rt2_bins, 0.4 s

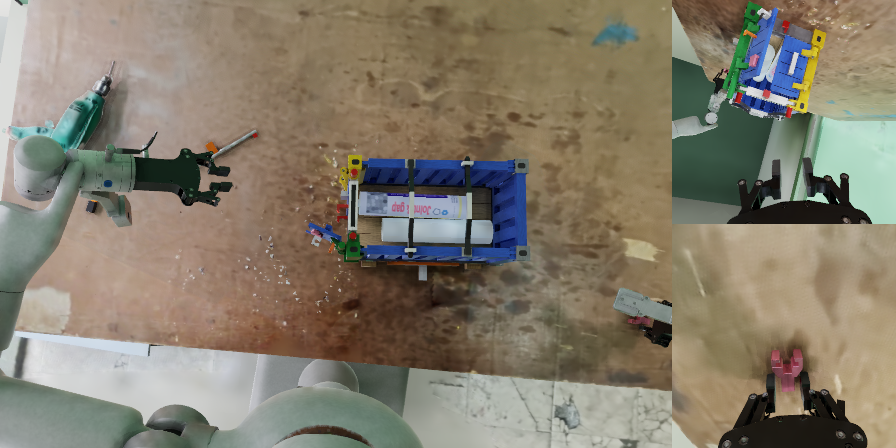R 299 -621 17, 0 0 -100, 99 -17 0, 24. L 405 241 306, 17 -85 -49, 88 36 -31, 21. Camera 265 32 1150, 12 2 -99, 16 -99 0

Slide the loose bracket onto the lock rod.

0 128 128 128 129 128 128 210 128 128 128 128 128 128 176
